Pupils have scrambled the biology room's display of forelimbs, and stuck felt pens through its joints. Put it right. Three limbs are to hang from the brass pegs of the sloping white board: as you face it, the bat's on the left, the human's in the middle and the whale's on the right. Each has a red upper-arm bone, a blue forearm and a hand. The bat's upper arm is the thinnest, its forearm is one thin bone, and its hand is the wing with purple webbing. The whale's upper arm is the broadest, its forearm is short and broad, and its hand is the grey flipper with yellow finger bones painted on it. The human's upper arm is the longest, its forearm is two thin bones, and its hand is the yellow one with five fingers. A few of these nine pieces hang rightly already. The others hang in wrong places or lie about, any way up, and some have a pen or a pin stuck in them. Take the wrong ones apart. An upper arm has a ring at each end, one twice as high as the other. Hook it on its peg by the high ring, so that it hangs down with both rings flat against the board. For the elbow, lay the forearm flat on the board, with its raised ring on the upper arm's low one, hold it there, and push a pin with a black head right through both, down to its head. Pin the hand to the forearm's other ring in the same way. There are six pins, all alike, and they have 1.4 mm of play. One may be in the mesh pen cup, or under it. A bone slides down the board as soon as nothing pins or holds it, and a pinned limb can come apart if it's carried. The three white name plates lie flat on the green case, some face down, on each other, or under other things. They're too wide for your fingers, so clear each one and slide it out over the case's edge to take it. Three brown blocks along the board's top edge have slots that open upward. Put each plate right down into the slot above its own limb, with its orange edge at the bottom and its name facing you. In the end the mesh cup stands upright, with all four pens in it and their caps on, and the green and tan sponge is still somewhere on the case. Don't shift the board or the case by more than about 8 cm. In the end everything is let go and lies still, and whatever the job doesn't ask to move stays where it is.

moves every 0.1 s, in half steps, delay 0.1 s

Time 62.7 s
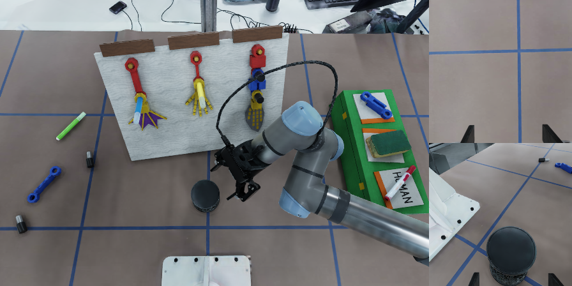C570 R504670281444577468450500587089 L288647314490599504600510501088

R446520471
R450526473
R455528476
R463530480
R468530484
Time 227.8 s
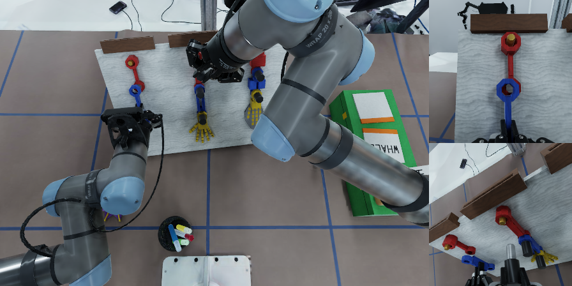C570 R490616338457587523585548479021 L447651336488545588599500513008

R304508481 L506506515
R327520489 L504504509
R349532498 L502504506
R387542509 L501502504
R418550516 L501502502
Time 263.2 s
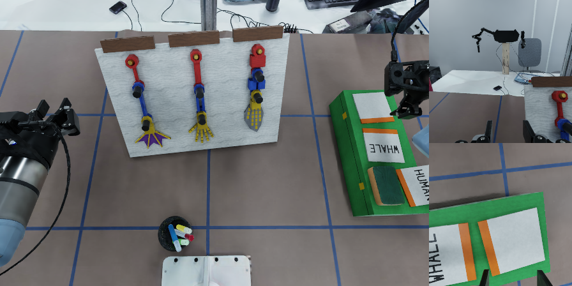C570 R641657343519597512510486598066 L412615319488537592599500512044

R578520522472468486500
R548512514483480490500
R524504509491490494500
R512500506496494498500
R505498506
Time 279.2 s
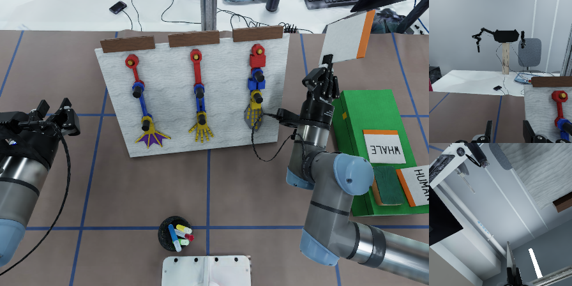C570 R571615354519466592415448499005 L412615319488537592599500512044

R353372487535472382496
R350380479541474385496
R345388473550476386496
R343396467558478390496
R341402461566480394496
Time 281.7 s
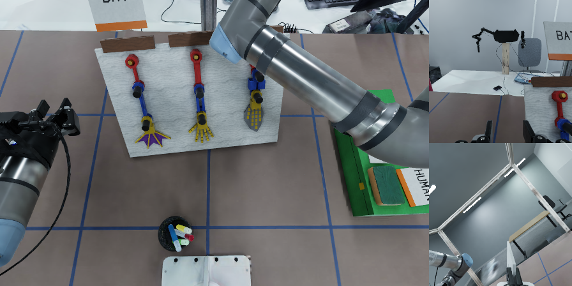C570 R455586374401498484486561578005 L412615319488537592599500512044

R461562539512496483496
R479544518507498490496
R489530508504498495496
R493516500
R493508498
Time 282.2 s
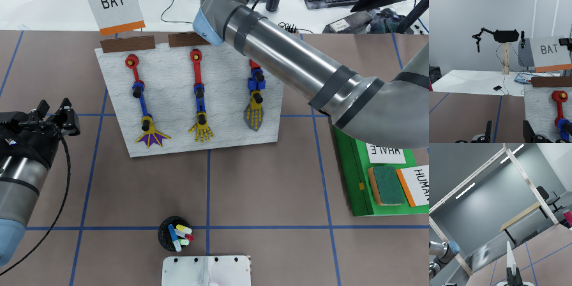C570 R450594381402508482490557581005 L412615319488537592599500512044

R495504496
R495502496
R495500496
R496500498
hold
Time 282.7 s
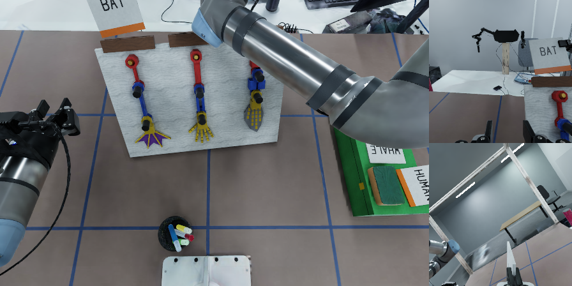C570 R449595381402509481490557581005 L412615319488537592599500512044

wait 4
R509502506500502500496
R517504510502504499496
R517504510
R517506510
R516510505
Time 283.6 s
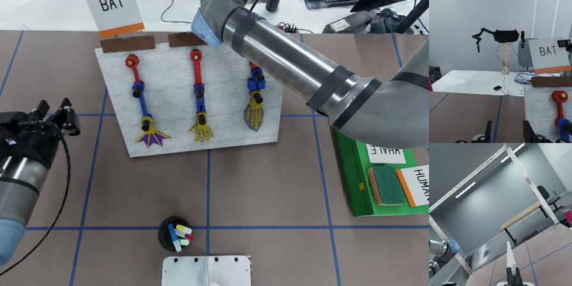C570 R449595381402509482490557582005 L412615319488537592599500512044

R514512502
R510514497
R508516494
R504516492
R497518490498500501496
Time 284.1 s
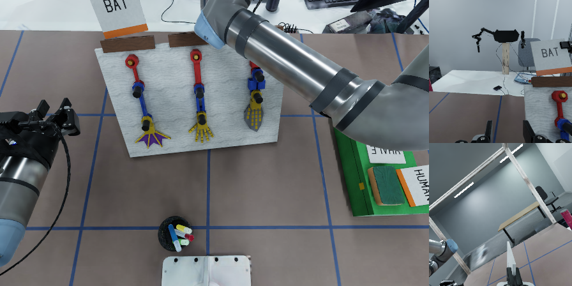C570 R451597381402509483491556582005 L412615319488537592599500512044

R499520488498504507496
R503522488497506510496
R509524486498510514496
R515526484498512517496
R516530481498510514496
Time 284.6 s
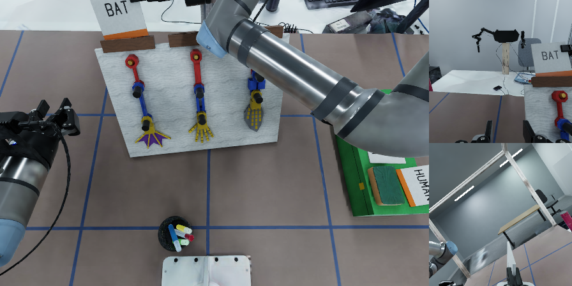C570 R452599380401505485491557582005 L412615319488537592599500512044

R513532480497506510496
R510526483499504506496
R506520488
R502512493
R501508494
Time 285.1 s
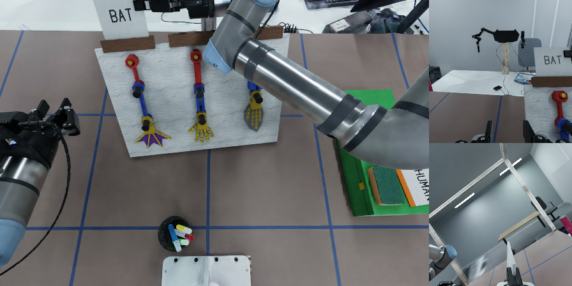C570 R453602378401500489491557582005 L412615319488537592599500512044

R500506497
R500506497
R499504498
hold
hold
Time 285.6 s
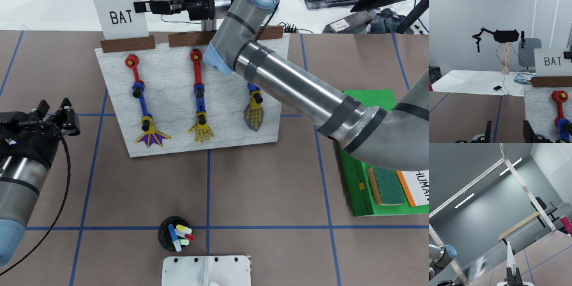C570 R453603377401500489491556582005 L412615319488537592599500512044

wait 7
R499500498
hold
R500500497500500500522
R500500497500500500522
R500500497500500500522
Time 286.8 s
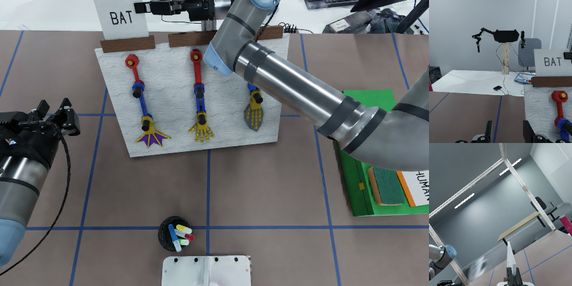C570 R453604377401500489491557582005 L412615319488537592599500512044

R500500497500500500522
R502502499500500500512
hold
R503504500
hold
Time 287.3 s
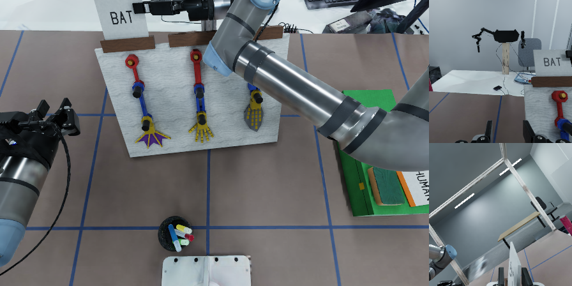C570 R453603377401500489491557582027 L412615319488537592599500512044

hold
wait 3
R520498503
R542498506
R571494505
R594488505498502497500
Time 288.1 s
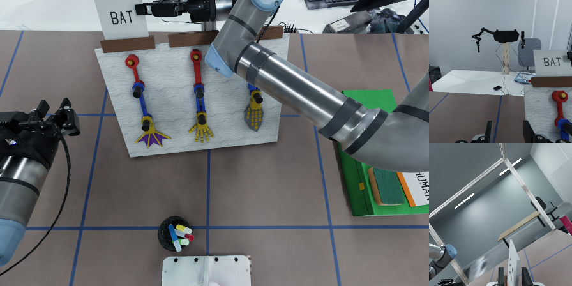C570 R455604377401500489491557582027 L412615319488537592599500512044

R618478492496508491500
R635470477494512485500
R657460460491520477500
R675452447487526470500
R689450439485532469500
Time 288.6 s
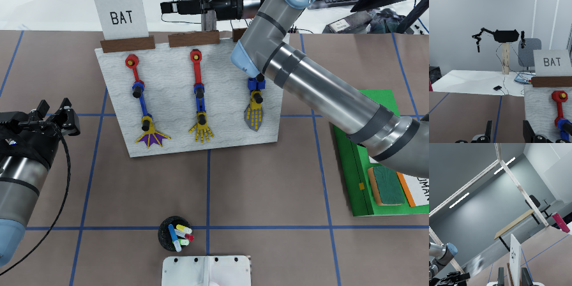C570 R472601375400506493498559581027 L412615319488537592599500512044

R697450433480538470500
R706460432478546481500
R709468432476554491500
R711484435473564507500
R712496437473570520500
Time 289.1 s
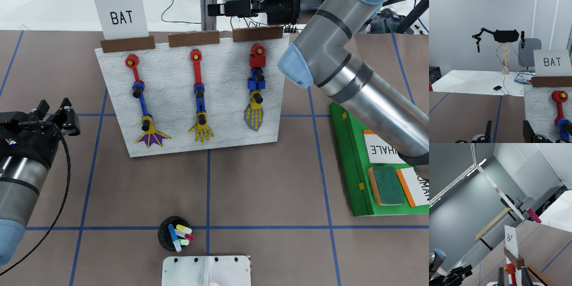C570 R501595365402518513522566572027 L412615319488537592599500512044

R713512441473578535500
R712526440472582546500
R711538443472586556500
R711546443471588564500
R709550437473588567500
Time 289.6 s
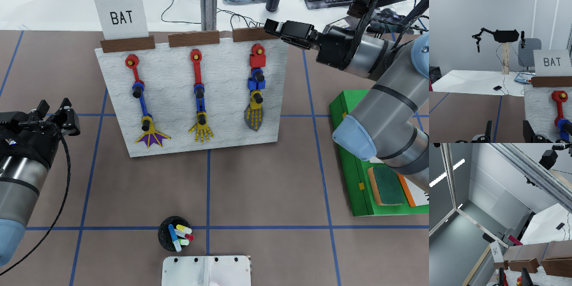C570 R533598356413505549533581549027 L412615319488537592599500512044

R708550431476588568500
R705550420479584563500
R702548410481582559500
R699544399483578550500
R696542392485576544500
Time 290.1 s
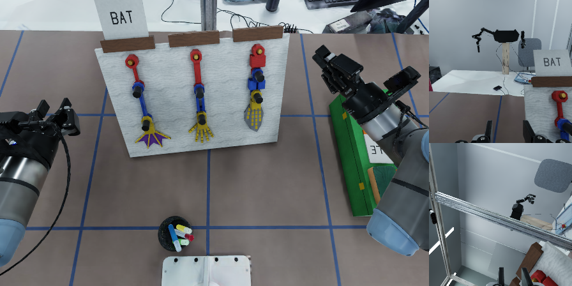C570 R563606346444489582520595526027 L412615319488537592599500512044

R690538384486574535500
R687536379487572530500
R683534371488570521500
R680532366488568514500
R676530362489566506500
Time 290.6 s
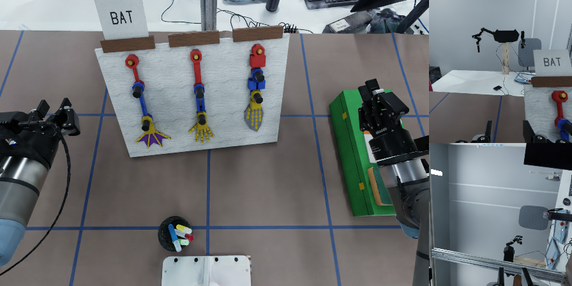C570 R591612328482488598509599513027 L412615319488537592599500512044

R674526358489564498500
R671524355490562490500
R670522354490558483500
R666524352494554475500
R665526353495550469500
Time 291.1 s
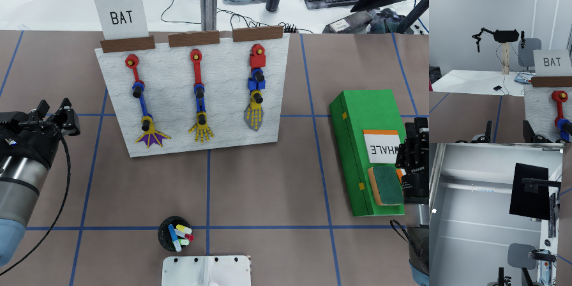C570 R617617307514494599513599504027 L412615319488537592599500512044

R662534352502544466500
R659540355507538462500
R657554359517530462500
R652566362523522463500
R640580373527508473505
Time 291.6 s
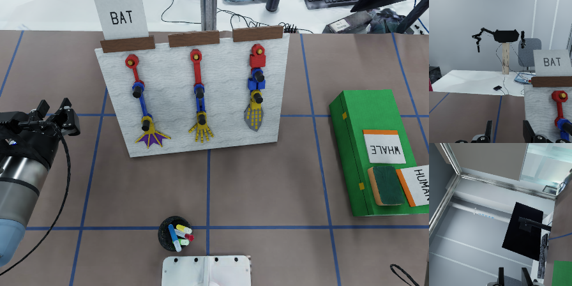C570 R642624285535489593531595500027 L412615319488537592599500512044

R629590385528498481505
R610600403524482495505
R595606420518472504505
R573606438508462514500
R558604454500458520500
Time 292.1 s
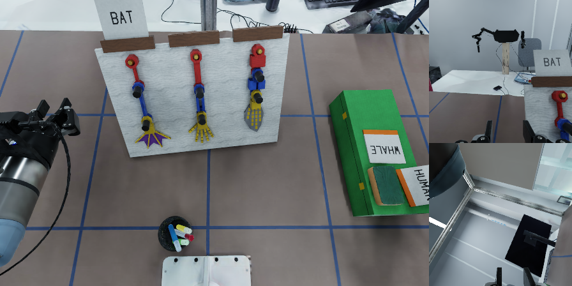C570 R660638268531475592538592512032 L412615319488537592599500512044

R542602469495458526500
R532602479489460533500
R520592487485462531500
R512582493481462529500
R508586497474456529500
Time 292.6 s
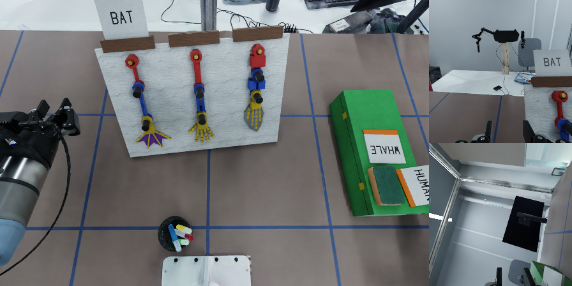C570 R666653263514480597522596516032 L412615319488537592599500512044

R506590498468450531500
R504586499469452528500
R503580498470456527500
R502558499477470519500
R500538500485480514500
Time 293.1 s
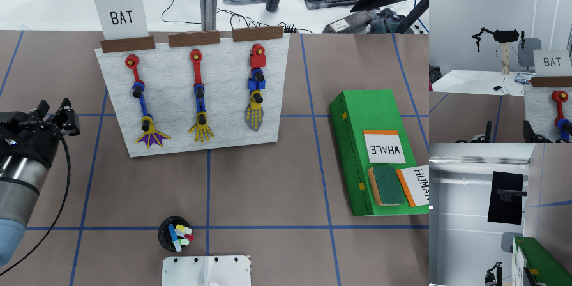C570 R667666263493495600505600505032 L412615319488537592599500512044

R500522500490490507500
R500510500495494504500
R500504500
hold
hold
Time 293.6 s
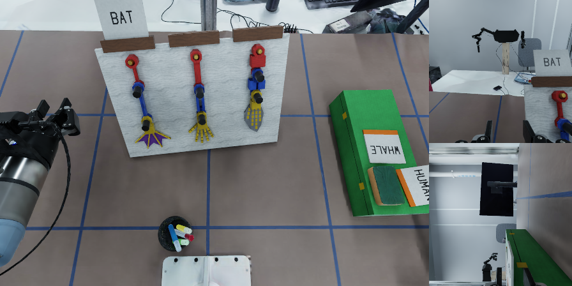C570 R667670263486500599500600500032 L412615319488537592599500512044

hold
hold
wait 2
R499500516504506502500
R497498530505512504500
R495500536505512504500
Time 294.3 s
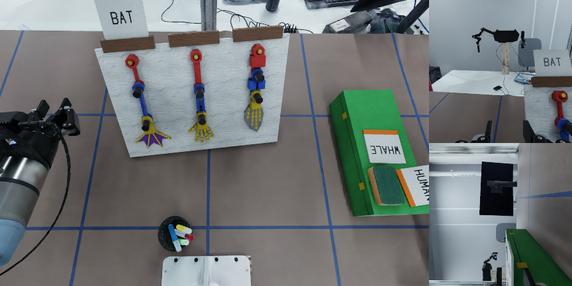C570 R667670263486500599500600500032 L412615319488537592599500512044

R493500538505510504500
R491500534502506503500
R491500532
R491502532
R492502533
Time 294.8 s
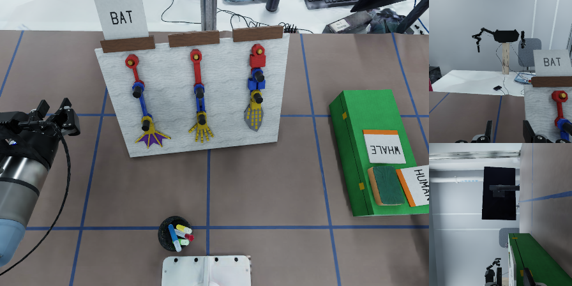C570 R667669269491498600499600502032 L412615319488537592599500512044

R493502530497496500500
R492502526495488496500
R493500525495490496500
R496498528496492495500
R497498522498496497469
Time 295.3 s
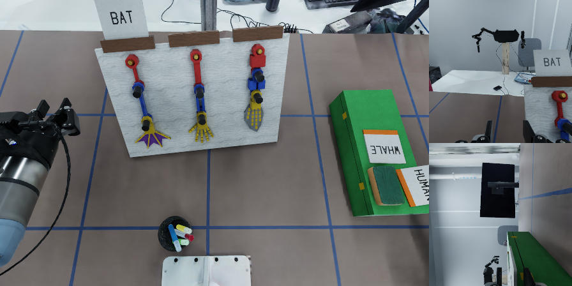C570 R666670273488499599500600501032 L412615319488537592599500512044

R499498516499498498469
R499500508500500500469
R498500504
R500500503500500500481
hold
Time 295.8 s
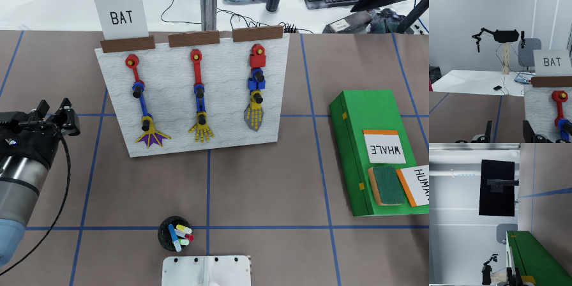C570 R666669276486500599501600500005 L412615319488537592599500512044

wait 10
R499496498
R499490498
R500484500499496498496
R501480502498494497496
R501462512504498495496
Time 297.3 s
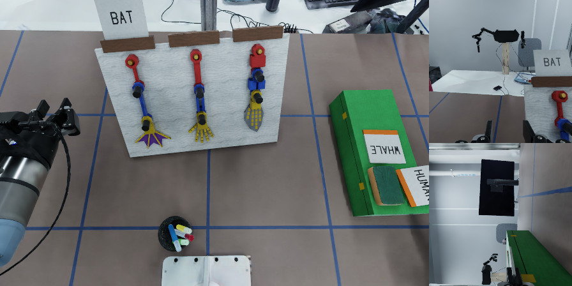C570 R665669275486500599501600500005 L412615319488537592599500512044

R500448520508502494496
R498442534513504488496
R496440545516504481496
R497450547515500476496
R495460544512498476496
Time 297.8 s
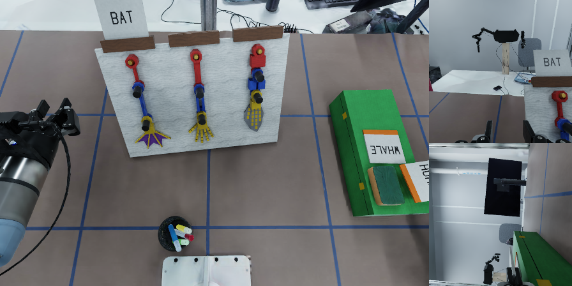C570 R665662279486497599505600504005 L412615319488537592599500512044

R495466541512502479496
R495470541512508483496
R494458559517512475496
R491446579518516467496
R487426610517524452496
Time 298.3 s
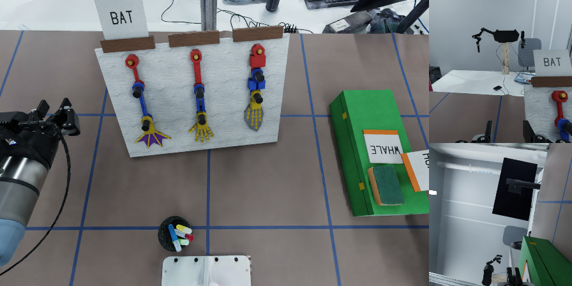C570 R664657285487491599517598511005 L412615319488537592599500512044

R484408636513532443496
R483404645507536445496
R484402646501538452496
R479404640493536470496
R474406636486534488496
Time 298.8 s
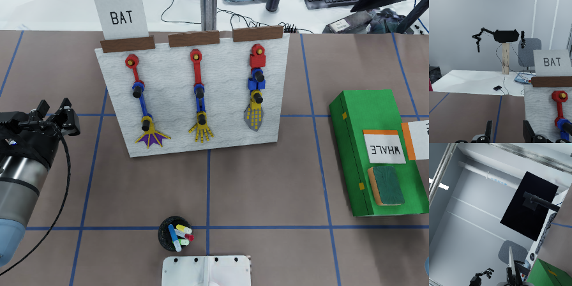C570 R661644304499487599544589512005 L412615319488537592599500512044

R457406634481524512496
R440404634477516532496
R413398634476500555496
R389394632478486571496
R363392627482466580496
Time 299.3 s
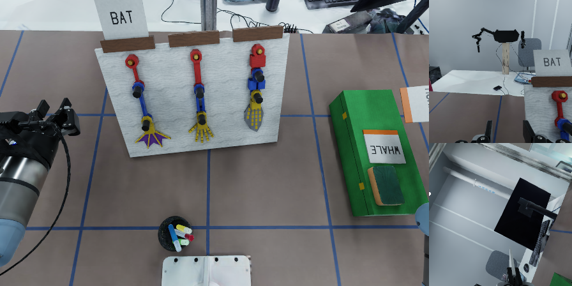C570 R654631325511498599538593498005 L412615319488537592599500512044

R345390620487450587496
R328392610493434585496
R316394602500422580496
R305396590508410571496
R298400580515400564496
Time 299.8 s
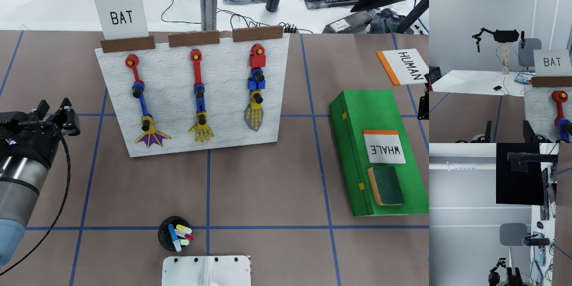C570 R631617343485505599496600494005 L412615319488537592599500512044

R298406570525392554496
R297410561531388545496
R299414555539386533496
R300418549547384523496
R301424548556386508496
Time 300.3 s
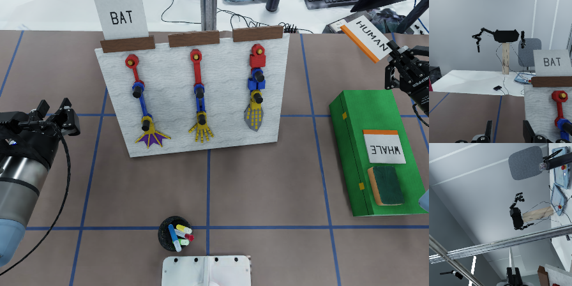C570 R599604355436483575470595496005 L412615319488537592599500512044

R303428547563390498496
R303434547572396486496
R303438550579404479496
R302444555585414474496
R301450558590424470496
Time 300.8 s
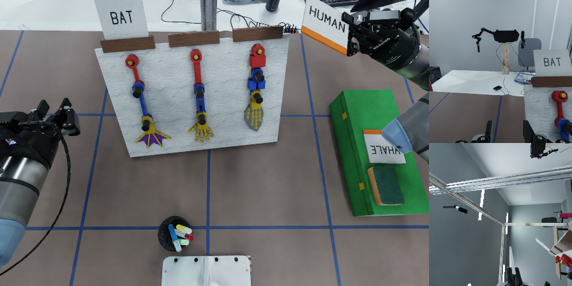C570 R568594362407468520469595509005 L412615319488537592599500512044

R301456564592436469496
R298460567590448470496
R298468573587464473496
R298472577582476476496
R299482582576492481496
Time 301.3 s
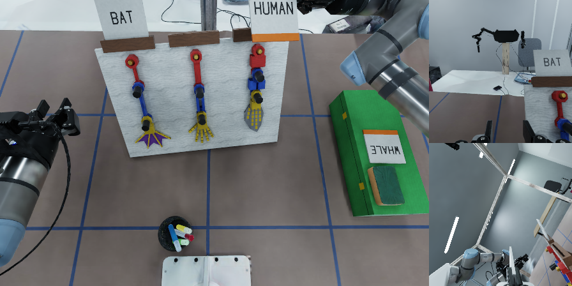C570 R537588372404484477475587543005 L412615319488537592599500512044

R299488585569504486496
R304496586562512486496
R309504582556516488496
R336514567546514488496
R362522555539512489496
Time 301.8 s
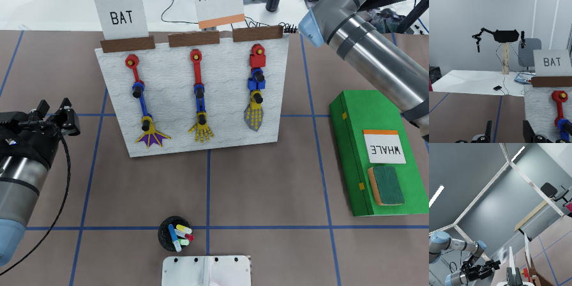C570 R507587384403501476483568571005 L412615319488537592599500512044

R402534533526508491496
R436542515517506492496
R464536505509504496496
R480526500505502496496
R490516500
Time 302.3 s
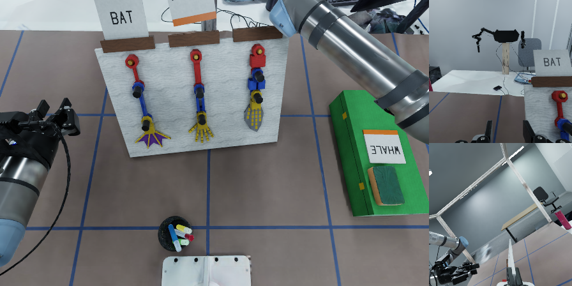C570 R493591390402508481489558581005 L412615319488537592599500512044

R494508499
R497504500
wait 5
R503502498502498503496
R505502494504498505496
R505502494504498505496
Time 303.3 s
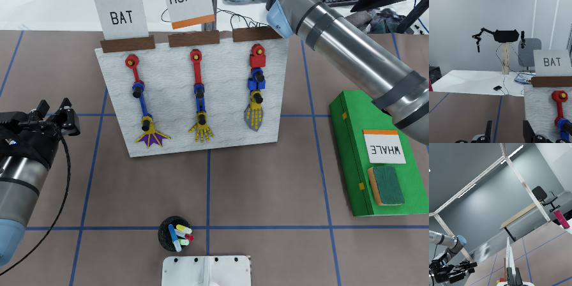C570 R492593389402509481489557581005 L412615319488537592599500512044

R506502495
R508508494
R506510491
R506514491
R504516489
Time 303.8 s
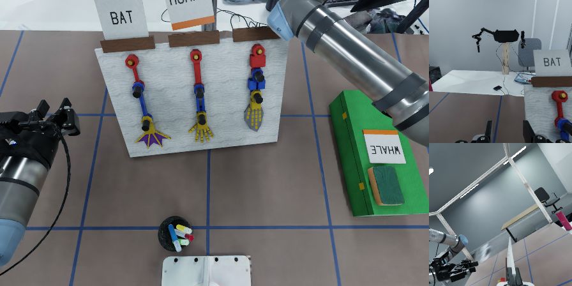C570 R492593388402507480488556582005 L412615319488537592599500512044

R504518489
R504518489
R503516490500500503496
R500514493
R506516491499504508496
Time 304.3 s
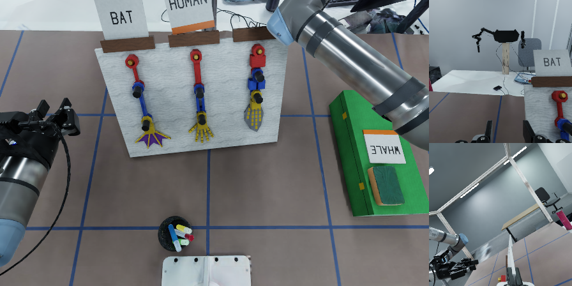C570 R492595387402507480488556582005 L412615319488537592599500512044

R510518490498508511496
R518522487498510514496
R522524486498512517496
R519526486498510514496
R515528484499508508496
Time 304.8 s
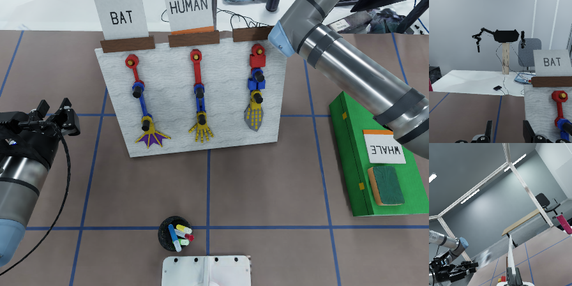C570 R493598385401501484487556582005 L412615319488537592599500512044

R512522486499504506496
R508516491
R506510495
R506506498
R504504499
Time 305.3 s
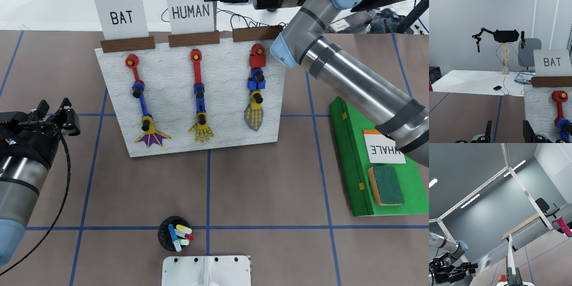C570 R495600383401498486487556582005 L412615319488537592599500512044

R504502499
R504502499
hold
hold
hold
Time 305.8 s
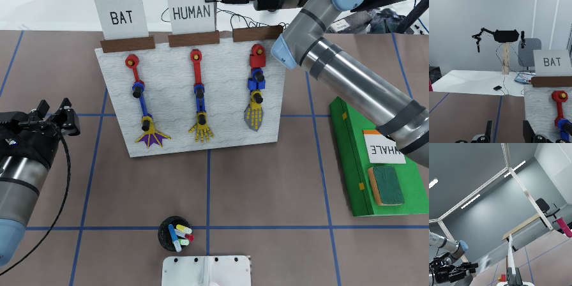C570 R495601383401498486487556582005 L412615319488537592599500512044

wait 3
R499502498
R499502498500500500522
R499502498500500500522
R500502500500500500522
R500502500500500500522
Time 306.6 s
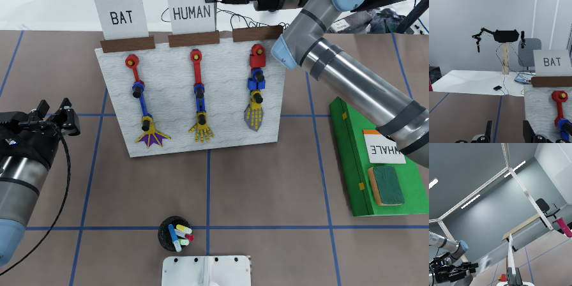C570 R495601383401498486487556582010 L412615319488537592599500512044

R500500500500500500512
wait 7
R521500504
R543500508
R560496507498502501500
R574488510498502504500
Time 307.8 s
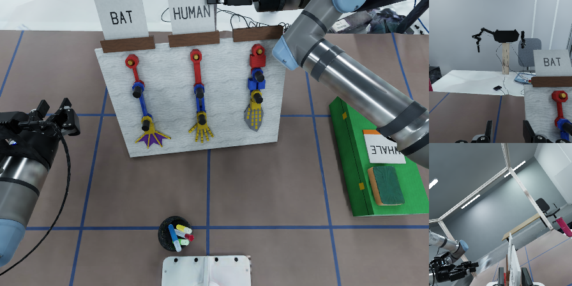C570 R497601383401498486487556582027 L412615319488537592599500512044

R570468498492506513500
R562450486484512522500
R561416467471518539500
R560388453459524553500
R559376441452524563500
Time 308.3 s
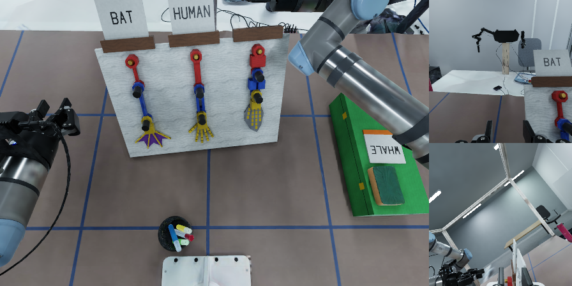C570 R507596382401488491486560579027 L412615319488537592599500512044

R559372436447524569500
R573388434442524576505
R586406431438524581505
R603438431433524587507
R618462430429524592507
